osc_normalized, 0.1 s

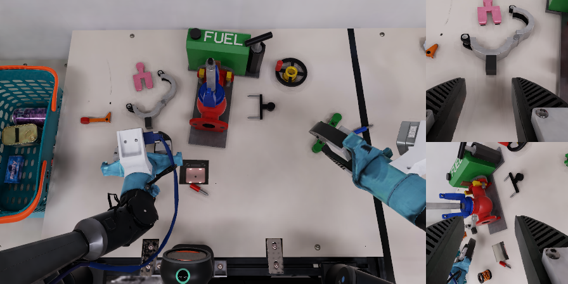R 259 -210 198, 68 45 -59, -30 -57 -77, 53. L 307 144 51, 78 10 -62, 13 -99 1, 49. Camera 106 -15 709, 28 1 -96, 0 -100 -1

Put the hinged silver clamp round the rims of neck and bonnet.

[0.000, 0.000, 0.000, 0.000, 0.000, 0.000, -0.13, 0.043, -0.006, -0.026, -0.005, -0.001, -0.004, 0.10]
